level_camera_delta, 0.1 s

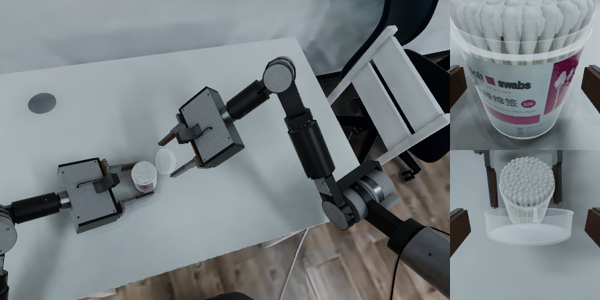R -20 654 287, -65 71 -28, -40 0 92, 74. L -85 731 258, 84 34 43, 46 0 -89, 73. Camera 761, 14 89 43, 99 -16 0

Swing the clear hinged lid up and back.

R510489505500500500499 L482492491500500500501
